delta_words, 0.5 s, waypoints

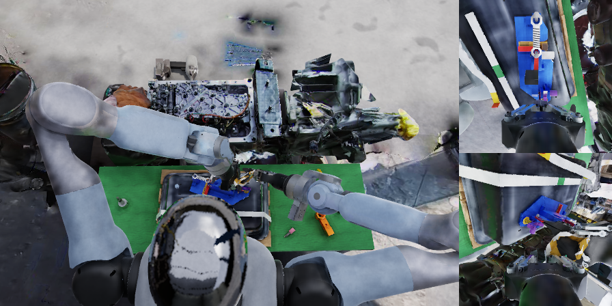R 71 1075 387, -68 57 47, -69 -71 -14, 17. L 49 1097 327, 35 93 -12, 32 1 95, 2. Camera 1726, 1 92 38, 100 -1 0

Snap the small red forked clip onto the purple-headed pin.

R right 0 open 1 L left 2 down 8 away 1 close 2
